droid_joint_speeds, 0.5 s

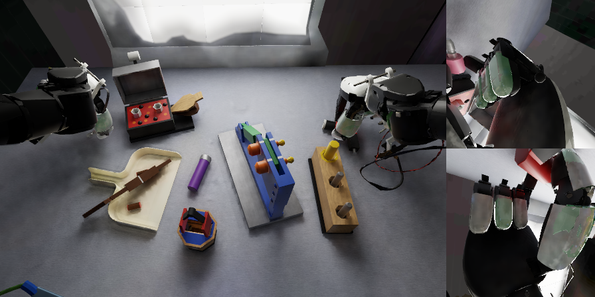R joints -35 -77 89 95 33 -128, 550 -220 13, 17 65 -74, -95 31 6, 23, tips 47 96 69, 48 47 72, 23 73 8, 36 71 -7, 49 71 -22. L joints 32 -75 92 -112 -45 147, 555 318 39, 15 -26 -95, 84 54 -2, 17, tips 28 -95 74, 28 -49 77, 18 -73 13, 35 -70 1, 50 -70 -13. Camera 166 30 500, 57 2 -82, -2 -100 -4

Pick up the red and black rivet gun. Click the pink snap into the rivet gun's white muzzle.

[0.00, 0.00, 0.00, 0.00, 0.00, 0.00, 1.00, 0.000, 0.000, 0.000, 0.000, 0.000, 0.000, 0.000, 0.000, 0.000, 0.000, 0.000, 0.000, 0.000, 0.000, 0.000, 0.07, 0.30, -0.40, 0.31, 0.09, -0.58, 1.00, 0.000, 0.000, 0.000, 0.000, 0.000, 0.000, 0.000, 0.000, 0.000, 0.000, 0.000, 0.000, 0.000, 0.000, 0.000]
